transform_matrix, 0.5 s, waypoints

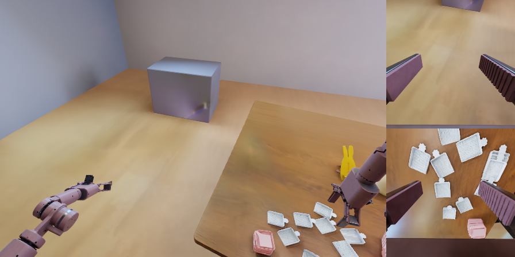R 389 -487 133, 0 -1 -100, -97 24 0, 81. L 584 433 33, 75 -1 -67, -2 -100 -1, 81. Base. Head 0 37. Camera 58 0 757, 79 1 -61, 1 -100 0
right matrix: -0.241 -0.971 -0.004 0.389 -0.971 0.241 -0.007 -0.487 0.008 0.002 -1.000 0.133; gripper: 0.081
left matrix: 0.665 -0.017 0.747 0.584 -0.020 -1.000 -0.005 0.433 0.746 -0.011 -0.665 0.033; gripper: 0.081
base: 0.000 0.000 0.000
head: 0.000 0.653

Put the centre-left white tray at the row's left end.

right matrix: -0.237 -0.971 -0.004 0.390 -0.971 0.237 -0.011 -0.487 0.011 0.001 -1.000 0.133
left matrix: 0.665 -0.017 0.747 0.584 -0.020 -1.000 -0.005 0.434 0.747 -0.011 -0.665 0.033
base: 0.018 0.000 0.029
